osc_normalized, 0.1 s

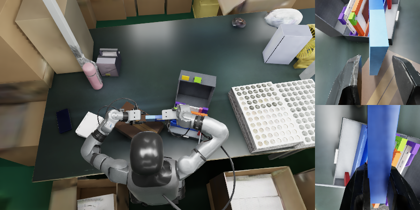R 285 -136 202, 29 6 -96, 96 -2 29, 17. L 286 40 212, 16 -82 -55, -95 2 -30, 36. Camera -131 -30 1120, 47 0 -88, -5 -100 -2

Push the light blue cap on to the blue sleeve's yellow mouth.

[0.000, 0.000, 0.000, 0.000, 0.000, 0.000, 1.00, -0.007, 0.033, 0.018, 0.000, 0.000, 0.000, 0.09]
